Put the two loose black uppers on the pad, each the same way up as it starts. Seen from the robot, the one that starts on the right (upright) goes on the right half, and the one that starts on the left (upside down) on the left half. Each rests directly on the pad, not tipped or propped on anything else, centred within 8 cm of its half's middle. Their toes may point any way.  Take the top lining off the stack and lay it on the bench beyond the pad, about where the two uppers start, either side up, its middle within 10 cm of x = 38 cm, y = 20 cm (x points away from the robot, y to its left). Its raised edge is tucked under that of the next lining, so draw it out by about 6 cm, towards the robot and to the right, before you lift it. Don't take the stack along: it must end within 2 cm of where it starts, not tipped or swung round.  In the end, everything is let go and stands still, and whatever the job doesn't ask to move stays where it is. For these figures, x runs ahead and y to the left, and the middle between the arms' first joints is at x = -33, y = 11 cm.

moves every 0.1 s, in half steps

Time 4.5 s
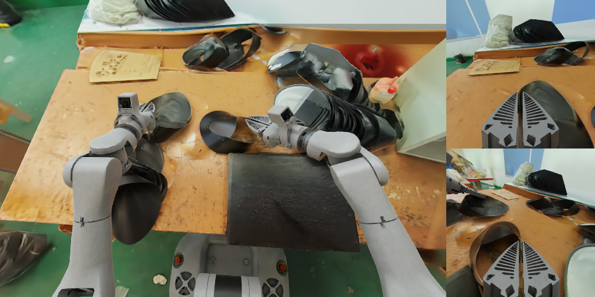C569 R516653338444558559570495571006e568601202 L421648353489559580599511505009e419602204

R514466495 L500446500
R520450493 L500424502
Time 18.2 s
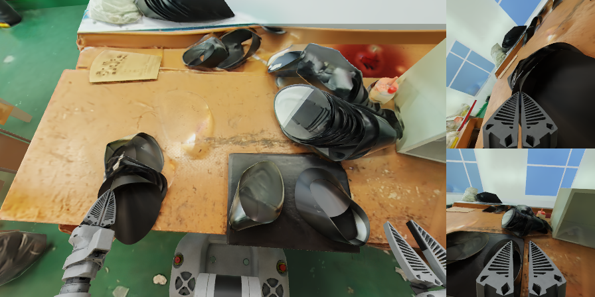C569 R596620248495543590600496507042e550586102 L397655271486537592563575479002e382571129

hold
hold
L505502484
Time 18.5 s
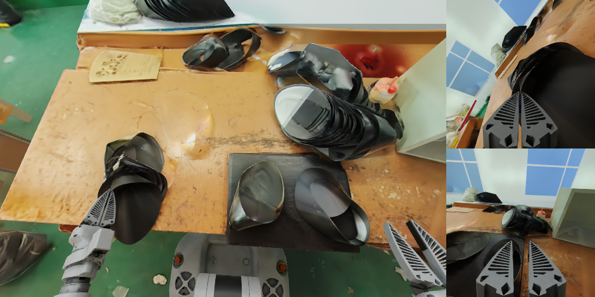C569 R596620248495543590600496507042e550586102 L397655271486537592563575479002e382571129

L510500467
L521498445
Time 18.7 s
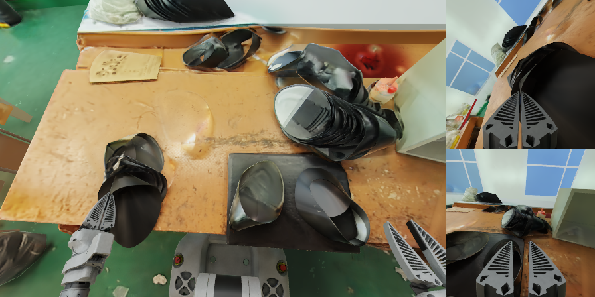C569 R596620248495543590600496507042e550586102 L397655267485537592563575479002e382570127

L529496429
L528484427
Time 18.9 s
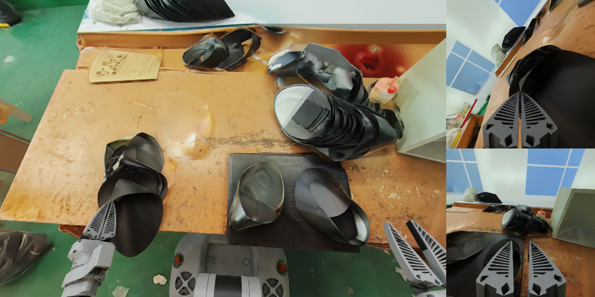C569 R596620248495543590600496507042e550586102 L400654260485538591563575479002e383567123

L527474431
L518434457
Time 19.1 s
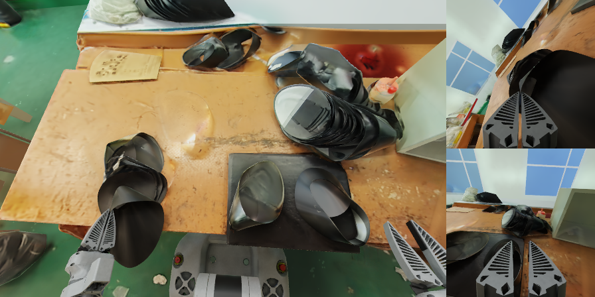C569 R596620248495543590600496507042e550586102 L402650255485537592563575480002e383562119

L509396480
L507410488
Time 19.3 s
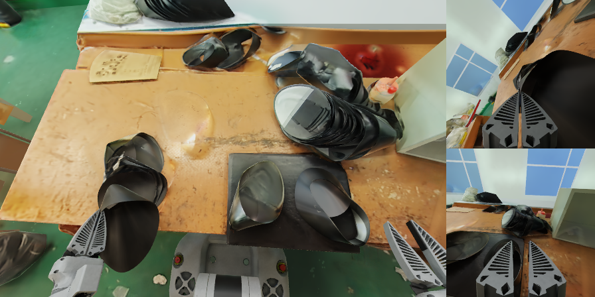C569 R596620248495543590600496507042e550586102 L402639254486536592562576480002e383555116

L507440486e509452470
L504472490e509478480
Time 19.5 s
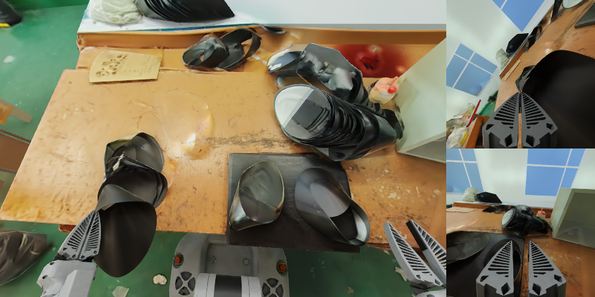C569 R596620248495543590600496507042e550586102 L403634253486537592563575479002e384551113

L502490494
hold
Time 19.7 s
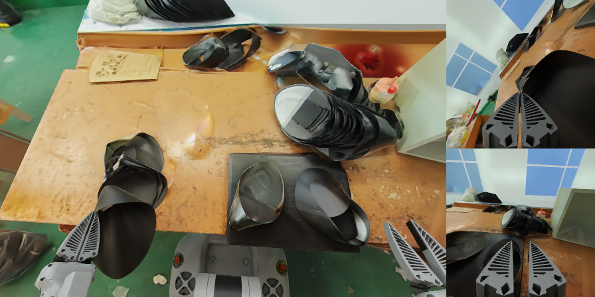C569 R596620248495543590600496507042e550586102 L403633252486538592563575479002e384550112

hold
hold
hold
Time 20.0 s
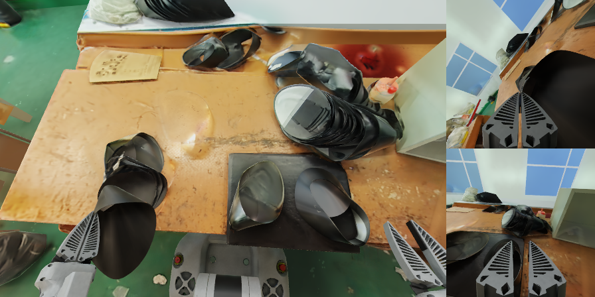C569 R596620248495543590600496507042e550586102 L403633252486538592563575479002e384550112

hold
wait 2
L509500514
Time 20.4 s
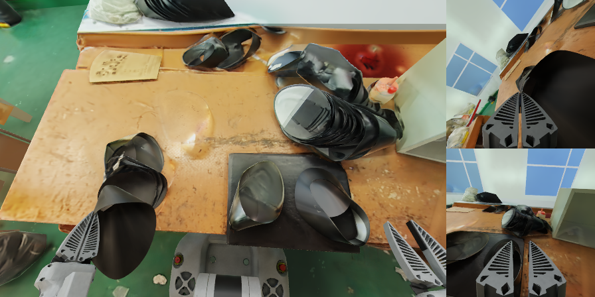C569 R596620248495543590600496507042e550586102 L403633253485538591563575479002e384551113

L517500529
L539496568
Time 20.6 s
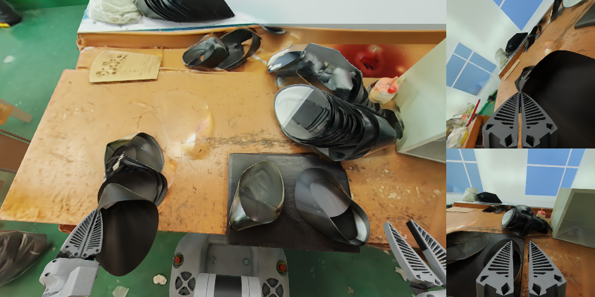C569 R596620248495543590600496507042e550586102 L406634256485539591563574478002e384555115

L555494597502500500498
L564484621
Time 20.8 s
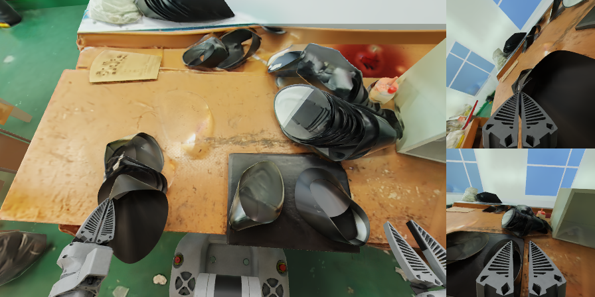C569 R596620248495543590600496507042e550586102 L412636264485540590563574477002e383566123

L564478631504500500498
L563474637
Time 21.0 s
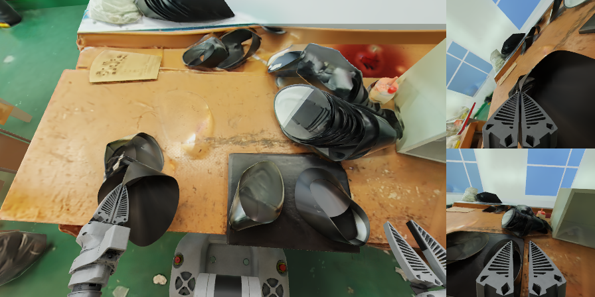C569 R596620248495543590600496507042e550586102 L419637275486541590564573476002e384578135

L561474637506498500498
L557480637506498502498
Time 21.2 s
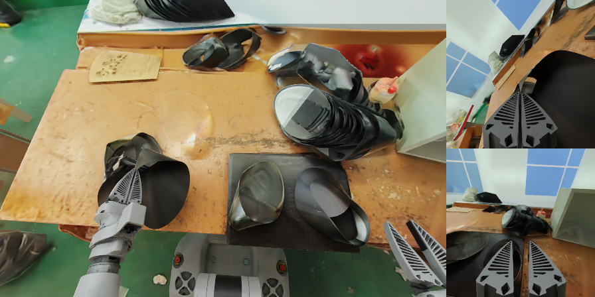C569 R596620248495543590600496507042e550586102 L426637287486541590564573476002e386589149

L555482636506498502498
L557488633506498500498
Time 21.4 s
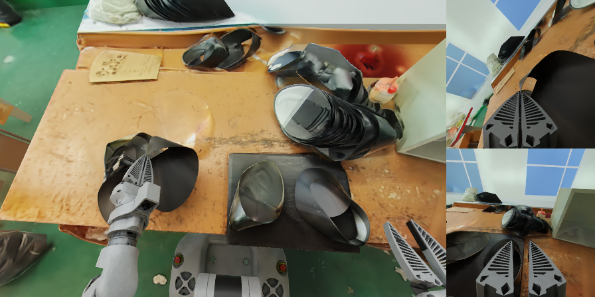C569 R596620248495543590600496507042e550586102 L433638299486541590564573477002e391596163

L559492633
L560500629
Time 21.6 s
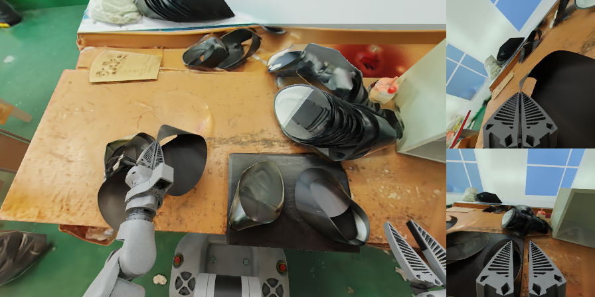C569 R596620248495543590600496507042e550586102 L439639311485541590564573477002e397600176

L558504627
L560510625e583520606
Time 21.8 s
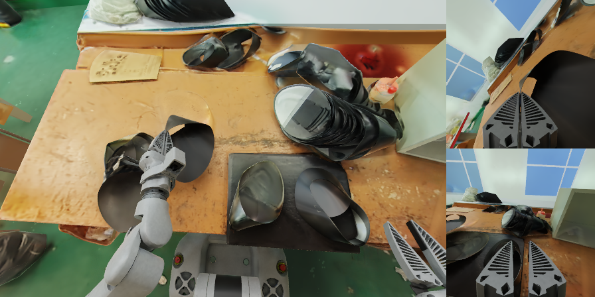C569 R596620248495543590600496507042e550586102 L444642322484540590564574478002e404602187

L566510625502498498498e589510602
L574520621
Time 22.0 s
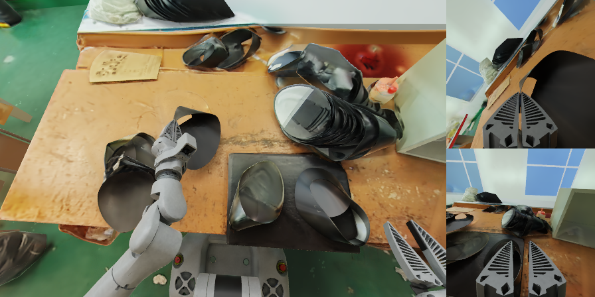C569 R596620248495543590600496507042e550586102 L450645334484541590564574478002e413603196

L574516623
L565518607
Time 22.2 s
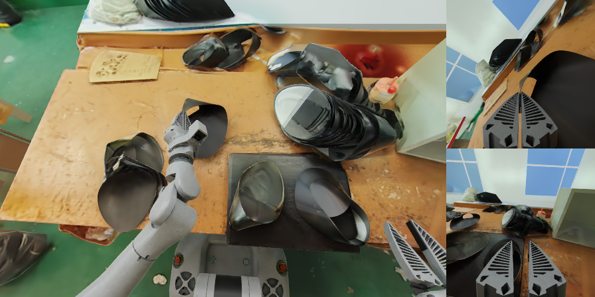C569 R596620248495543590600496507042e550586102 L457648345484541590564574478002e421602205

L559520593
L539526558
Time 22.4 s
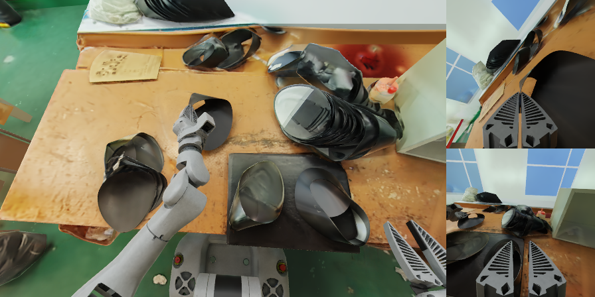C569 R596620248495543590600496507042e550586102 L461651353484540590564574479002e426600211

L521528529
L510524510
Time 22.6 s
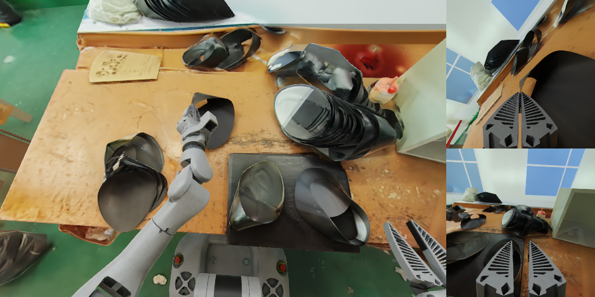C569 R596620248495543590600496507042e550586102 L462654354484540590564574479002e429599213

L506516504
L506506504
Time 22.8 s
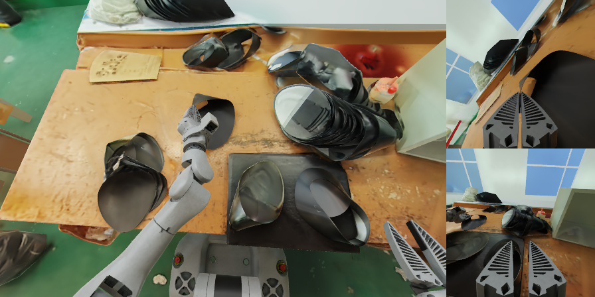C569 R596620248495543590600496507042e550586102 L463656354484540590564574479002e429599213

L504500504
L504496504
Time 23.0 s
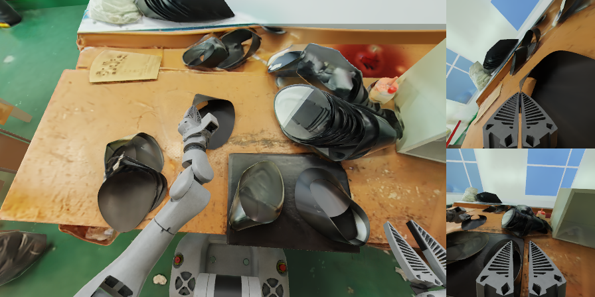C569 R596620248495543590600496507042e550586102 L463656355484540590564573479002e429599213

L504496504
L504496504
L504496504
L502498502
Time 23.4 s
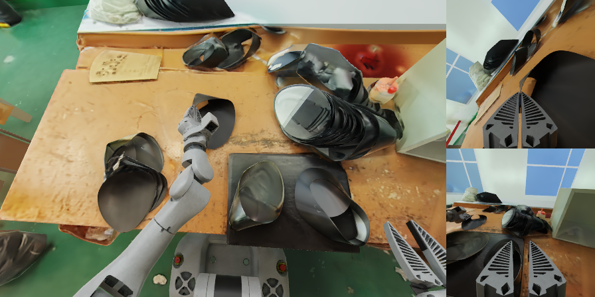C569 R596620248495543590600496507042e550586102 L463656355484540590565573479002e429599213

hold
hold
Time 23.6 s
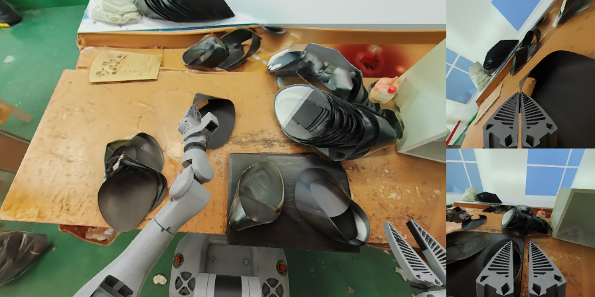C569 R596620248495543590600496507042e550586102 L463656355484540590565573479002e429599213

L500500500500500500528
L500500500500500500528
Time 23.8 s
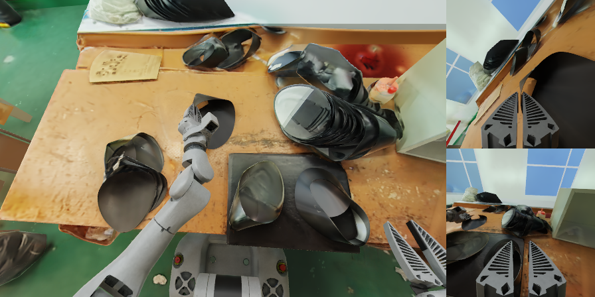C569 R596620248495543590600496507042e550586102 L463656355484540590565573479026e429599213

L500500500500500500520
hold
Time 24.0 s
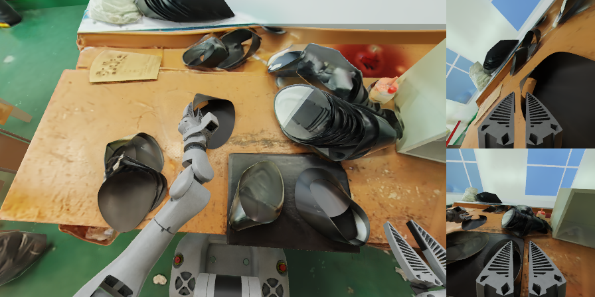C569 R596620248495543590600496507042e550586102 L463656355484540590565573479029e429599213

hold
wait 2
L504494490
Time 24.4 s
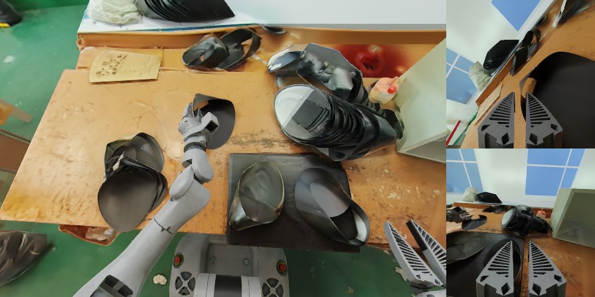C569 R597620248495543590600496507042e550586102 L463655355485540590565573479029e429599213

L507488480
L510476453
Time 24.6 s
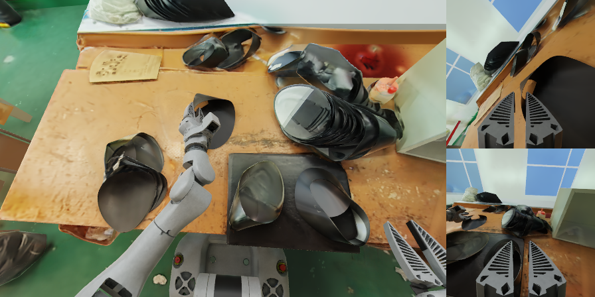C569 R597620248495543590600496507042e550586102 L465652351485539591565573479029e428600211

L513466433
L513444429
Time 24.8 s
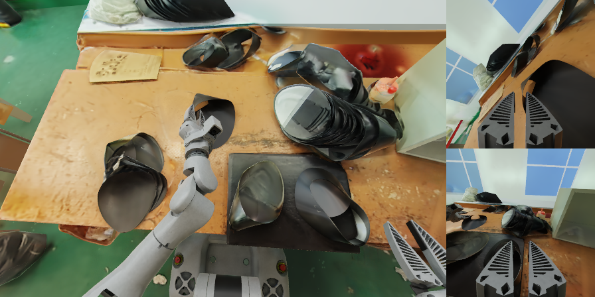C569 R597620248495543590600496507042e550586102 L467647346485539591565573479029e427602208

L509428433
L503422448
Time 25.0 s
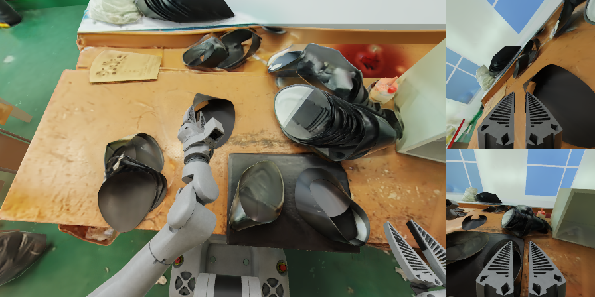C569 R597620248495543590600496507042e550586102 L468639340485540591565573479029e426603206

L500428456
L497448470
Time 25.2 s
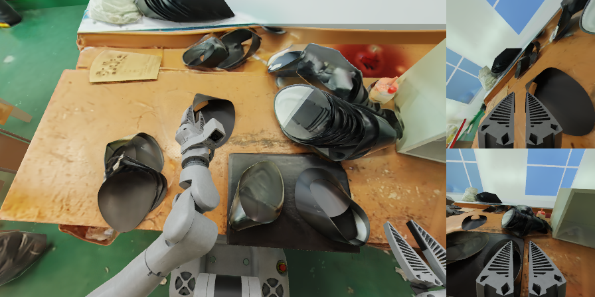C569 R597620248495543590600496507042e550586102 L469633336485540590565573478029e425603206

L495464482
L494482494e508504496
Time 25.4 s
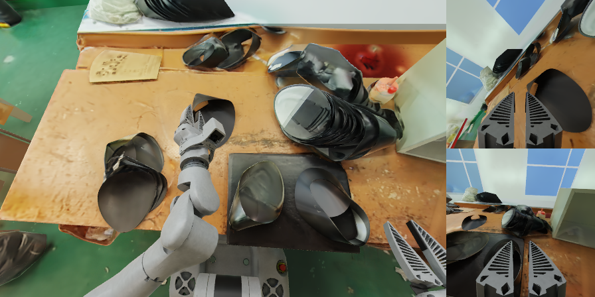C569 R597620248495543590600496507042e550586102 L469630335485540590565573479029e425602206

L494494498e510506494
L498506496
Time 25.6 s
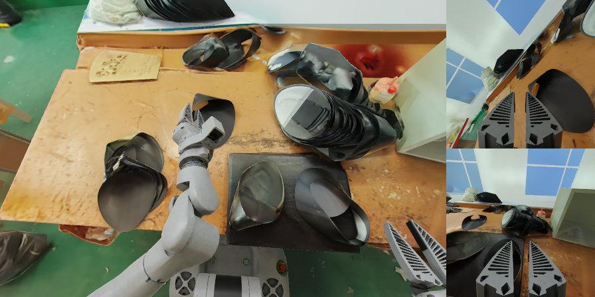C569 R597620248495543590600496507042e550586102 L469629335484540590565573479029e426603206

L498504498
L498504498
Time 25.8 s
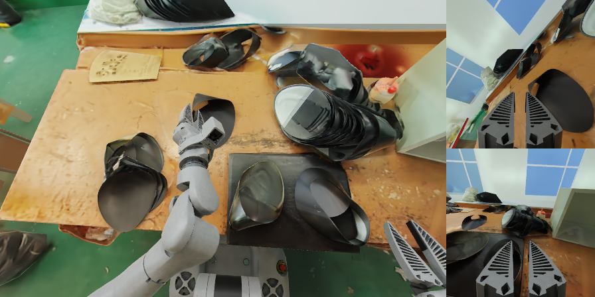C569 R597620248495543590600496507042e550586102 L469630335485540590565573479029e426603206

L498504498
hold
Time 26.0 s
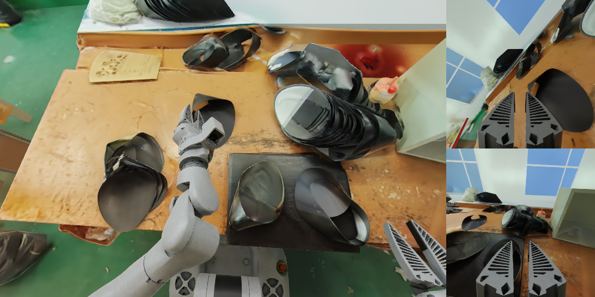C569 R597620248495543590600496507042e550586102 L469630335484540590565573479029e426603205

hold
hold
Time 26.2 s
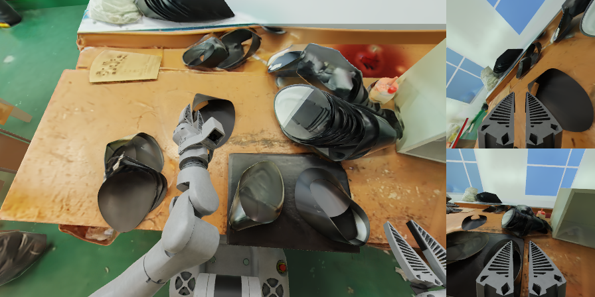C569 R597620248495543590600496507042e550586102 L468630335484540590565573479029e426603205

hold
hold
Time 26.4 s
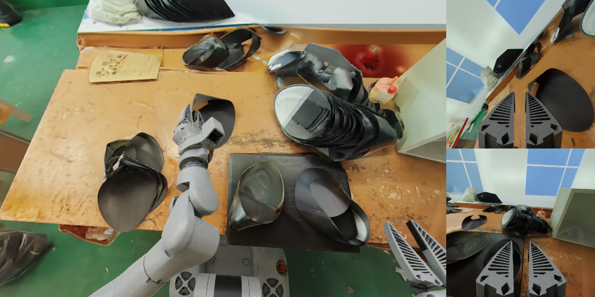C569 R597620248495543590600496507042e550586102 L468630335484540590565573479029e426603205

hold
hold
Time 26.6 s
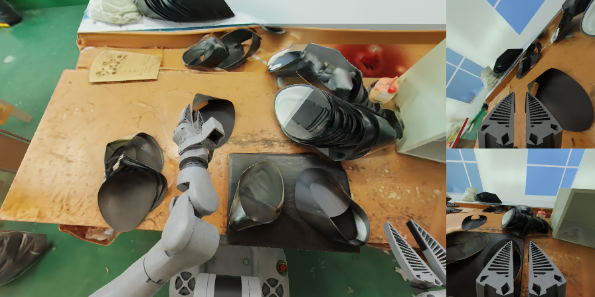C569 R597620248495543590600496507042e550586102 L468630335484540590565573479029e426603205

hold
hold
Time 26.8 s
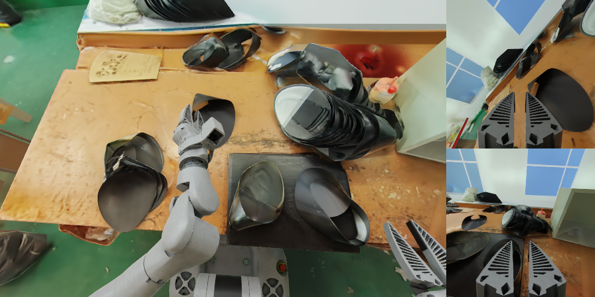C569 R597620248495543590600496507042e550586102 L468630335484540590565573479029e426603205

hold
hold
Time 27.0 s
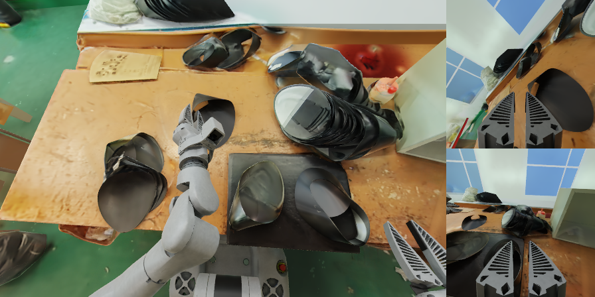C569 R597620248495543590600496507042e550586102 L468630335484540590565573479029e426603205

hold
hold
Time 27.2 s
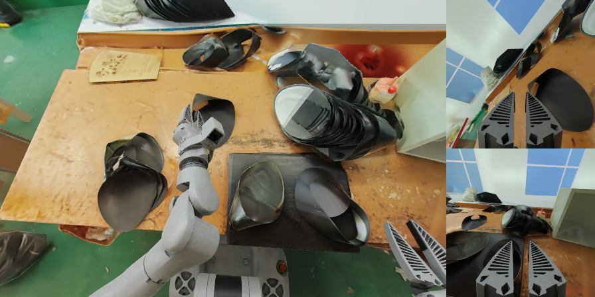C569 R597620248495543590600496507042e550586102 L468630335484540590565573479029e426603205

done
